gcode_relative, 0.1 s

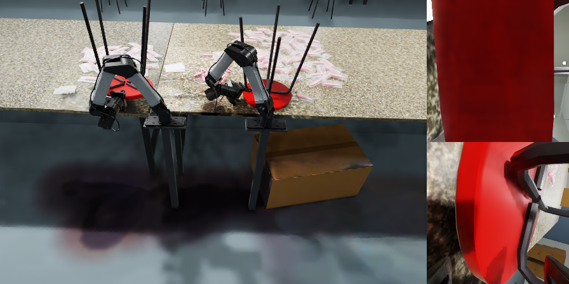R 199 -160 49, 35 -80 -49, 21 -45 87, 72. L 91 477 122, 98 -6 -18, 18 -6 98, 25. Camera -1225 3 1098, 71 0 -70, 2 -100 2

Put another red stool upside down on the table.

T1 G91 G1 X-14.6 Y4.1 Z17.7 A1.8 B0.6 C0.6 S87.5
T2 G91 G1 X15.6 Y-14.9 Z1.3 A0.1 B0.0 C-5.0 S0.0
